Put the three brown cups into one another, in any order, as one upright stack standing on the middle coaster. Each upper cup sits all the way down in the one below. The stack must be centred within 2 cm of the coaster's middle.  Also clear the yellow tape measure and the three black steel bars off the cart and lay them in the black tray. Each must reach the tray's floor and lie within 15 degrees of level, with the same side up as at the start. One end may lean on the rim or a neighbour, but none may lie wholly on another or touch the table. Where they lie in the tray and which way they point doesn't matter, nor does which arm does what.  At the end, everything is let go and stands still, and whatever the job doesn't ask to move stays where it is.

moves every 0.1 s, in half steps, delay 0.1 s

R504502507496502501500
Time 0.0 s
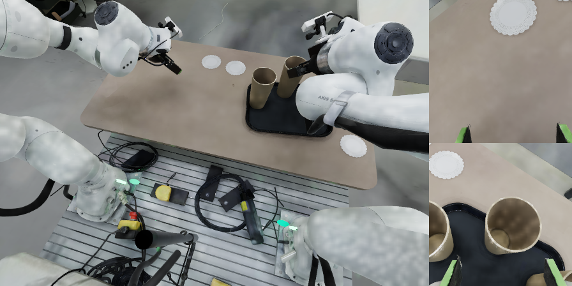C563 R571625383496575566593479530086e581543233 L454650414528586543568515428087e382540304

R510502514492504502495
R524504533483508507482
R531504545478512512484
R537506558473514516474
R535506561472516518483
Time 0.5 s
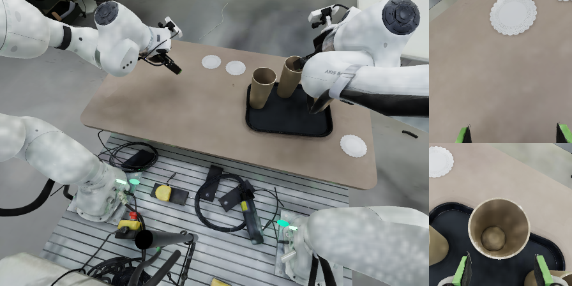C563 R577626389495583556596489524069e582542242 L454650414528586543568515428087e382540304

R531504552474514518474
R524502543481512515484
R513502523489508511489
R508502514494506508500
R502500506
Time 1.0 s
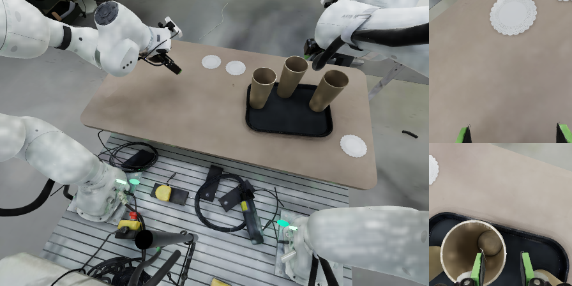C563 R584628400489590541599505513038e583541258 L454650414528586543568515428087e382540304

hold
hold
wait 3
R500508500
R500518500
R500540500
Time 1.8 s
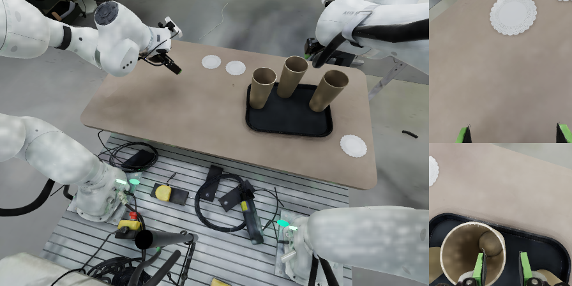C563 R584629400489591541599506513038e583541260 L454650414528586543568515428087e382540304

R498556501
R498554501
R499542502
R500522500
R500514500
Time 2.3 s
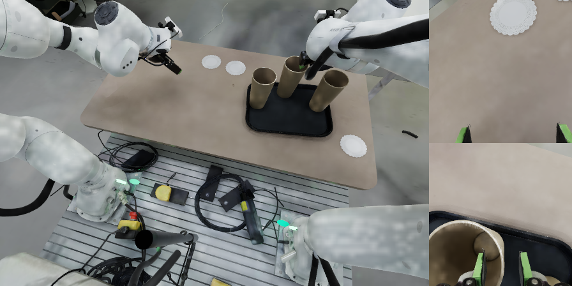C563 R583641400489591541599506513038e583541264 L454650414528586543568515428087e382540304

R500506500500498500461
R500504500500498500461
R500502500500500500465
R500500500500500500474
R498498501500500500484
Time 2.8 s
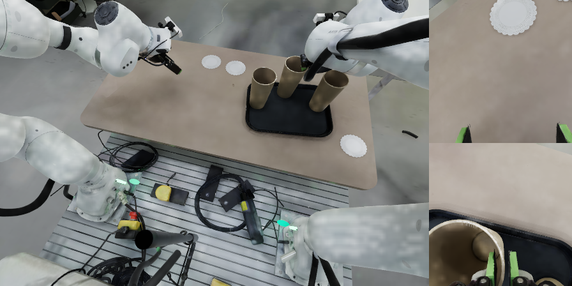C563 R583642400489591541599506514007e583542265 L454650414528586543568515428087e382540304

R500500500500500500493
R500500500500500500494
R500500500500500500494
R500486500500500500494
R500472500
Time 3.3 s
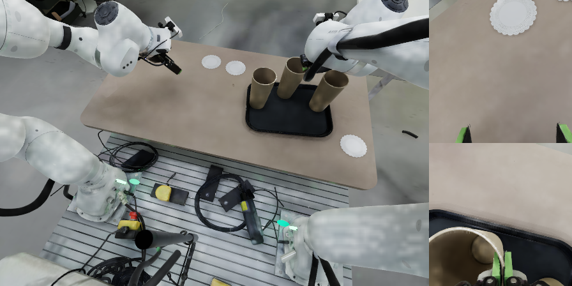C563 R583642400489591541599506514006e583542265 L454650414528586543568515428087e382540304

R486452510
R474442519499498498494
R442452545499496498494
R421466561
R406490580498496501494
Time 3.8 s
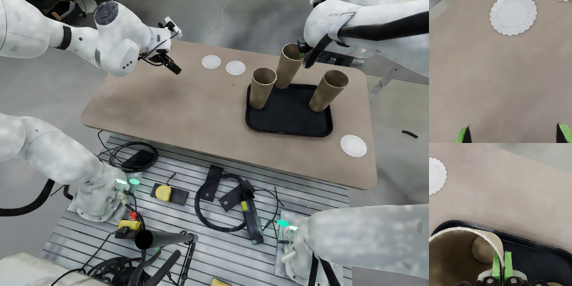C563 R575630406488590541599506516006e582542266 L454650414528586543568515428087e382540304

R404498582
R406510582500496500494
R404518580
R408522579500496500494
R411518578
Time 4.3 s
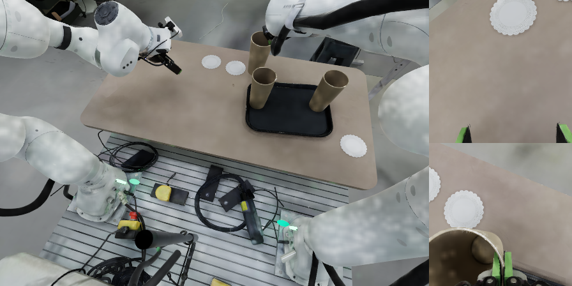C563 R549632426486590541598506520006e576548286 L454650414528586543568515428087e382540304

R426512564499498498494
R440510552499498498494
R463506533
R479504522
R494500508
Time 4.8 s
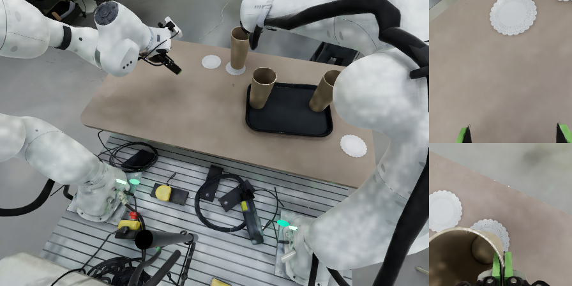C563 R532636440486590540597506522006e570557301 L454650414528586543568515428087e382540304

R497498503
hold
hold
R502508499
R502516499
R502526499
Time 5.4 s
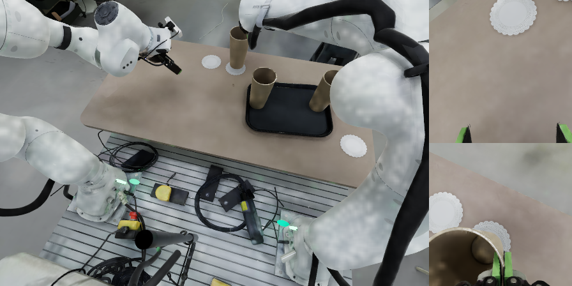C563 R532637440486591540597506522006e570558302 L454650414528586543568515428087e382540304

R501528502
R501520502
R501512502
R500504500
hold
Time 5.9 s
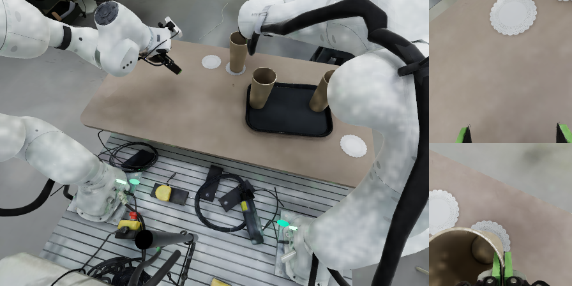C563 R532642441486591540598506521006e570559303 L454650414528586543568515428087e382540304

hold
hold
hold
R500500500500498500520
R500500500500498500520
R502498499500500500519
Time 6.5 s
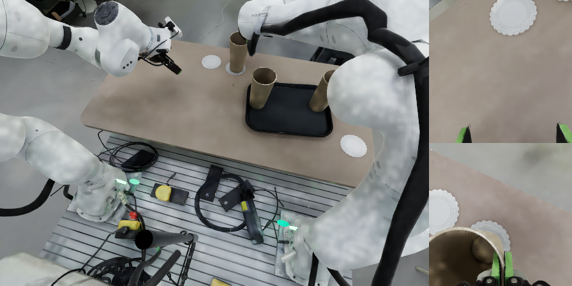C563 R532642441486591540597506522016e570559303 L454650414528586543568515428087e382540304

R500498500500500500510
R500486500
R500472500
R501444496
R502426493498496501500
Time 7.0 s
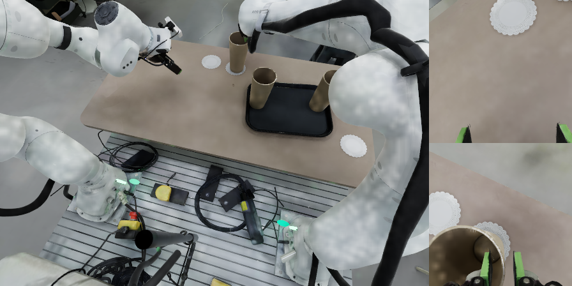C563 R532638441486590540597506522026e570558301 L454650414528586543568515428087e382540304

R512438470
R519464449
R532492412500496500507
R536500391500494500507
R546502373501496502507
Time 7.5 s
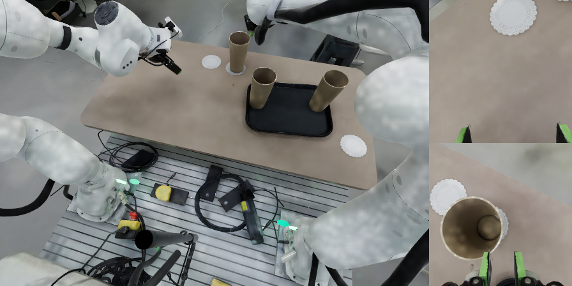C563 R536627428485591539597506525030e574550289 L454650414528586543568515428087e382540304

R547500375
R541502379502496499500
R541502383
R534502404501496502500
R532500421
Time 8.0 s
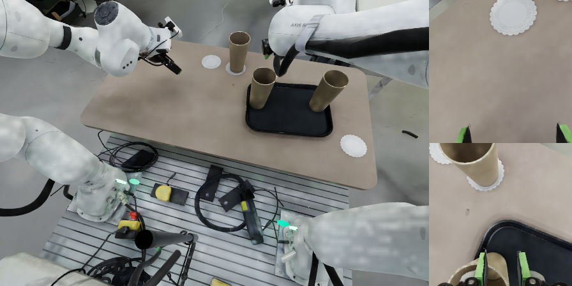C563 R548627395484591539596505528035e579541259 L454650414528586543568515428087e382540304

R520502451
R510502468
R503500487
hold
hold
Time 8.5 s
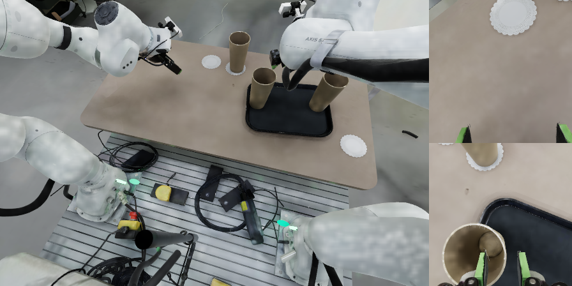C563 R551627388483590539596506529035e581541249 L454650414528586543568515428087e382540304

hold
hold
hold
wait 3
R500512500
R500522500
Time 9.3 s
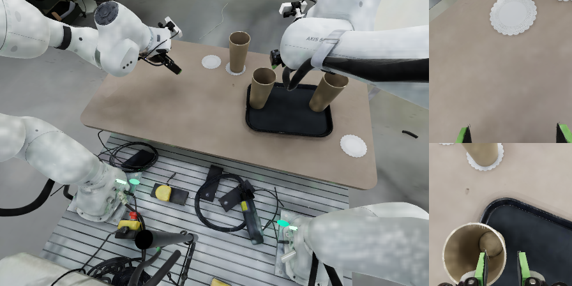C563 R552627387483591539596506529035e581541249 L454650414528586543568515428087e382540304

R499544502
R499558504
R499558504
R499544504
R499524502
